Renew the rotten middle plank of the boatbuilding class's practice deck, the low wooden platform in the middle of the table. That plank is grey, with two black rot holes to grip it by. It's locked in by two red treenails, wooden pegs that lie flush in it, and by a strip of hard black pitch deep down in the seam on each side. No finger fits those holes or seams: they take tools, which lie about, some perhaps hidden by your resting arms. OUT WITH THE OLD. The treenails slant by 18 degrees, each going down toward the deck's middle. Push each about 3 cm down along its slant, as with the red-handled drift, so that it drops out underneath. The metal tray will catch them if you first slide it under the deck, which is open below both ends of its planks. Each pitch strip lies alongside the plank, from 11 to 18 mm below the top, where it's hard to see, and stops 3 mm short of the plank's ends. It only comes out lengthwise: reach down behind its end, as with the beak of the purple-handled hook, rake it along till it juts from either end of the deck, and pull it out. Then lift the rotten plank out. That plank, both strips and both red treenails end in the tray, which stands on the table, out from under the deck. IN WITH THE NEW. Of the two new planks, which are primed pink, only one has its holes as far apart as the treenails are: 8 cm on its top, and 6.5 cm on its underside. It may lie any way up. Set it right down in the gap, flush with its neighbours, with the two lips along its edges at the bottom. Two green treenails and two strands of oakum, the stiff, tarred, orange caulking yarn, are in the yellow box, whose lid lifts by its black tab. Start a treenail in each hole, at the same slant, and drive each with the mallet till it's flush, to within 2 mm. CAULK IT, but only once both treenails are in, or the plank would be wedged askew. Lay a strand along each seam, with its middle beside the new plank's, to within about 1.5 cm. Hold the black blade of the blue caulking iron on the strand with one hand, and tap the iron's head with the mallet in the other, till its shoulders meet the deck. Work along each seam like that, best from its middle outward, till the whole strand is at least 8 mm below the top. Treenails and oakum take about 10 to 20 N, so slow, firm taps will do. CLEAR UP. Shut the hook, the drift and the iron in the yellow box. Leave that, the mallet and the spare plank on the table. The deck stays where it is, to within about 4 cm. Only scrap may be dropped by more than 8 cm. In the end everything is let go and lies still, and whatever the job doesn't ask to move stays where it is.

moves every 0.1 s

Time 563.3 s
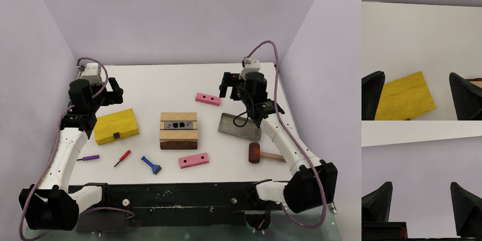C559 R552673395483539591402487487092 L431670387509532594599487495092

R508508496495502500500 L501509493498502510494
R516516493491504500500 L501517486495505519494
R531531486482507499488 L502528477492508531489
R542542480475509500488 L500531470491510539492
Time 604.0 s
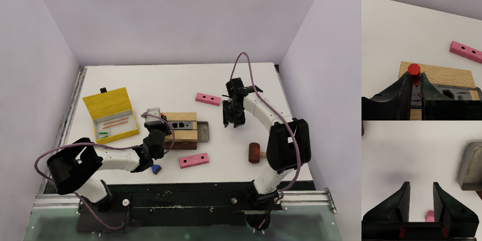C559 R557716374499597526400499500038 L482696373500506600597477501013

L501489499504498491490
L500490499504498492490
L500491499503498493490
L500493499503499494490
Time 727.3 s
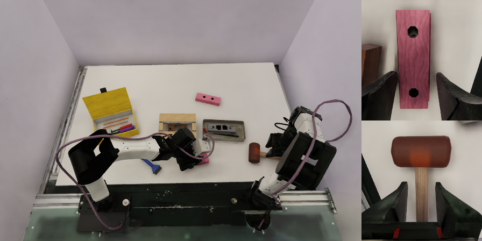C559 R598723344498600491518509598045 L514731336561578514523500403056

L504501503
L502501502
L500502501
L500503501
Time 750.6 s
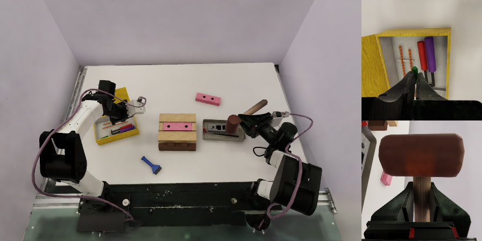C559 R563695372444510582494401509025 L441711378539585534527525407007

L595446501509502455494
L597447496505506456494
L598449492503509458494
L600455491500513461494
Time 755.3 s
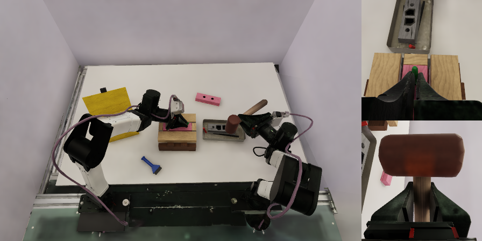C559 R563695372444510582494401509025 L509708370595531504504501400007

L498512502
L498512502
L498512502
L498511501
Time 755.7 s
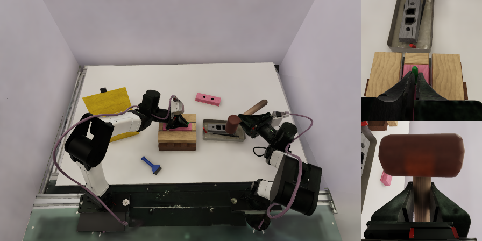C559 R563695372444510582494401509025 L509709370595531504503501400007

L498508500
L498504500
hold
hold
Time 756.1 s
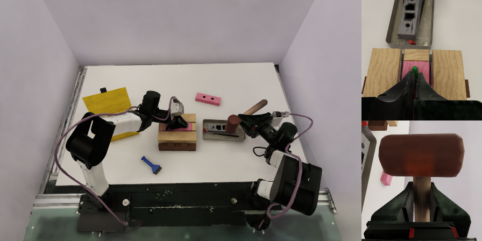C559 R563695372444510582494401509025 L509711370595532503503501400007

hold
R486499505500497500490 L500499500499500500515
R472498509500494500490 L500499500499500500515
R450496517500489500490 L500499500500500500512
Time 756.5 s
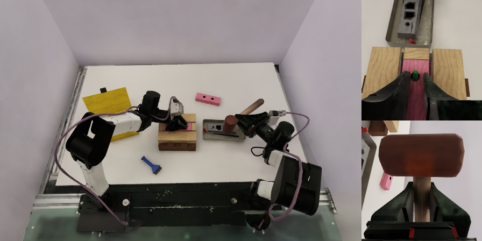C559 R557695372440510579493401508025 L508712370595532503504500400021

R437494525500486501490 L501498500
R436491532500487501490 L495491500
R440488535501489501490 L488485500
R451488532502493501490 L476478501500498501500
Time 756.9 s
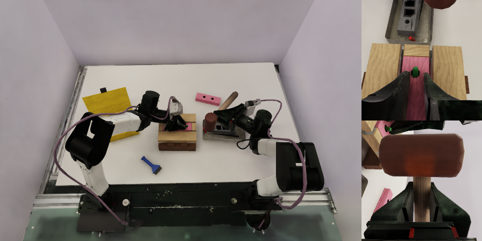C559 R536695377425512565491401508025 L506712371594533504504499400021

R459489528502495502490 L467471503501495502500
R470492522501498502490 L449470503500488508500
R476494519501499502490 L435473501500482513500
R486494515 L422488499496477520500
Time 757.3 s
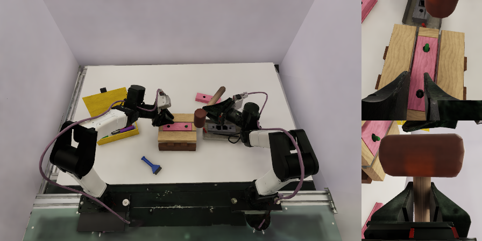C559 R525694381421512560491401507025 L491702373591538516517500402021

R493493513 L415503496493475526500
R497493511 L413522496488476532500
R498493510 L412533497485478535500
R498493509 L411533500484482538500
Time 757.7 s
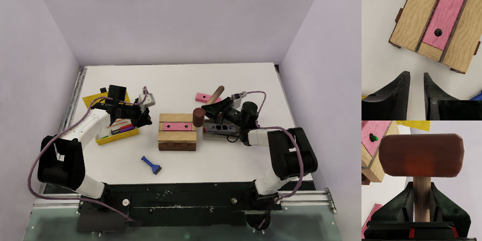C559 R525694382421512560491401507025 L466706373572562531541498409021

R498493509 L411528504485486540500
R498494508 L411528501482491541500
R498496505 L409529494479494542500
R499499502 L411522485476499540500
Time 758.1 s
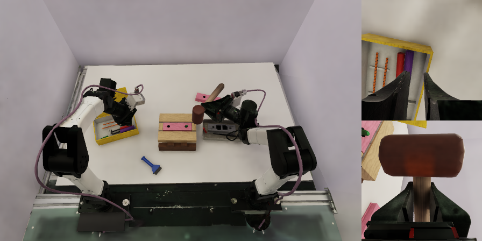C559 R524693384422510562492400506025 L441715375542588524553498415021

L414514478475502537500
L425505474475505532495
L434500472476507527495
L450502475480507521500
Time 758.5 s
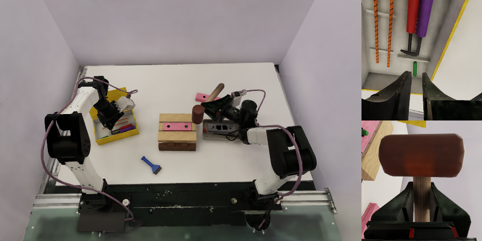C559 R524692384422509562493400506025 L420719371516599503553494415017

L462507479484507516500
L476505485489505511500
L485501491494504507500
L491497494496503505500
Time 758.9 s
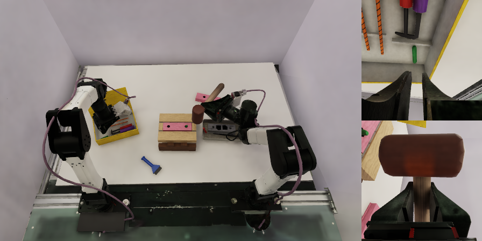C559 R524692384422509562493400506025 L414722367508599493550490414017

L493496495497502504500
L494496495497502504500
L495496496498501503500
L496496497498501503500
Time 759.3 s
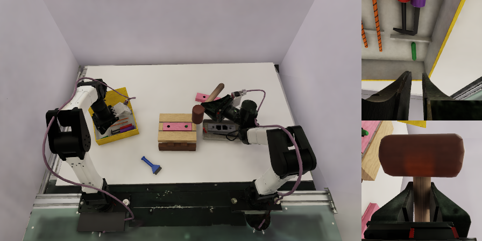C559 R524692384422509562493400506025 L413721366506599491549489414017

L498497499
L499497501
L500498502
hold
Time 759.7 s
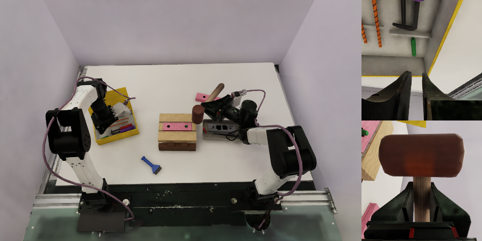C559 R524692384422510562493400506025 L412720366504599490549489413017

hold
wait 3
R489503499 L501510501
R478506498 L501519500
R473507499499499501490 L503528500
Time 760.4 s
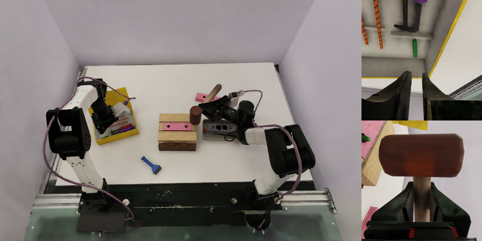C559 R520694383421511560492401507025 L412722367504599491549490413017

R475506500 L504535498
R488500505501503502490 L504535497
R497494507502504502490 L503532499
R494513508503504502490 L503524501
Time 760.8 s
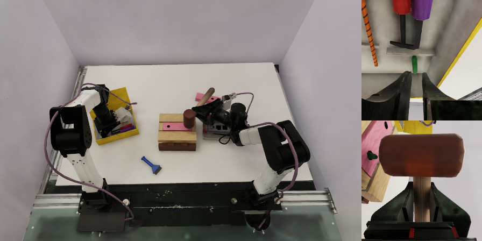C559 R515697382420512559491401508025 L412730366504599489549489414017

R487535507503503502490 L503519501
R487535505502502502490 L503513499
R493521502501502502490 L503510497
R507485501504503500490 L503508495
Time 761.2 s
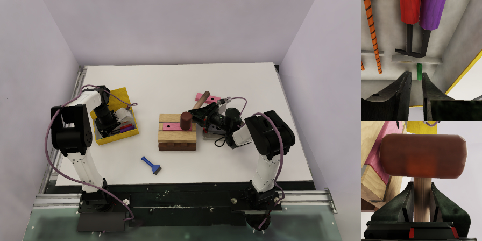C559 R511706384420509559495400508025 L412732367504600491549490413017

R515471500502503499490 L503508494
R515472500501503498490 L503507493
R512475500502502499490 L503506494
R502502499 L503503498
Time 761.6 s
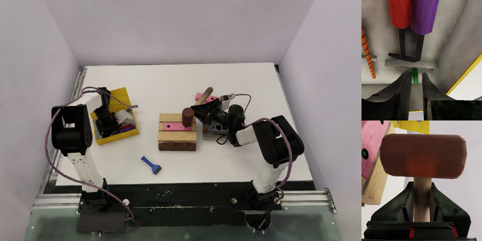C559 R513698384421508561495400506025 L412734366504599490549489413017

R492530497
R492531498 L501500500501500499483
R495521497 L500500499500500499483
R500501498503501500490 L500499499500500499491
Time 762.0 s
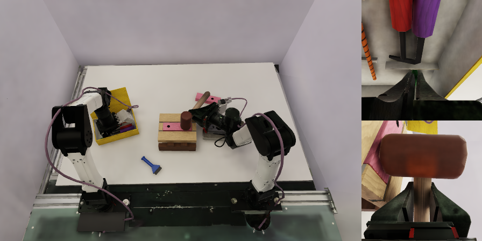C559 R511706384421510560495401509025 L413735366504599491549490413007

R501501497503500499490 L500499499500500499494
R501501498503500499490 L500499499500500499494
R501501498503501499490 L500499499500500499494
R508486499
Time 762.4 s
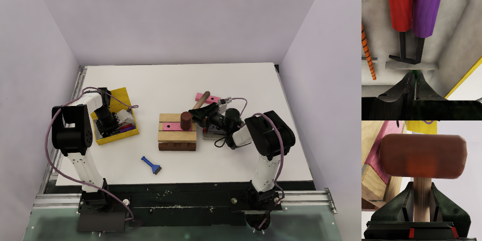C559 R511706384421509561494400507025 L413735366504599491549490413007

R514472500
R513472501
R511475500
R500500499
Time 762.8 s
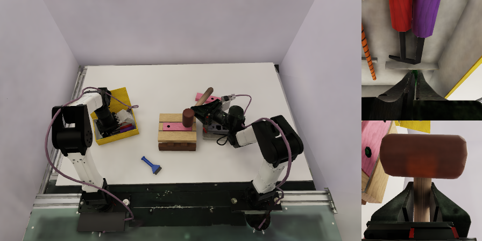C559 R514699384422507562494400504025 L413735366504599491549490413007

R490526497497498499490
R491527498497498499490
R493519498
R505487500
